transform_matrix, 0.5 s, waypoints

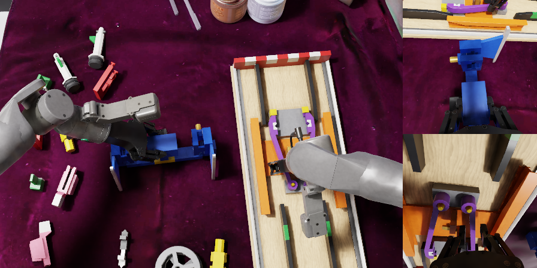R 424 -144 45, 24 8 -97, -33 94 0, 23. L 443 117 79, 4 -70 -71, -98 -18 12, 37. Camera 126 13 1113, 32 2 -95, 6 -100 0
right matrix: -0.915 -0.328 0.237 0.424 -0.316 0.945 0.085 -0.144 -0.251 0.002 -0.968 0.045; gripper: 0.023
left matrix: 0.217 -0.975 0.042 0.443 -0.691 -0.184 -0.699 0.117 0.690 0.123 -0.714 0.079; gripper: 0.037

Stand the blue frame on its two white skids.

right matrix: -0.799 -0.553 0.239 0.390 -0.520 0.833 0.189 -0.104 -0.303 0.026 -0.953 0.083; gripper: 0.024
left matrix: 0.022 -0.970 0.241 0.445 -0.720 -0.183 -0.669 0.115 0.693 -0.159 -0.703 0.115; gripper: 0.000
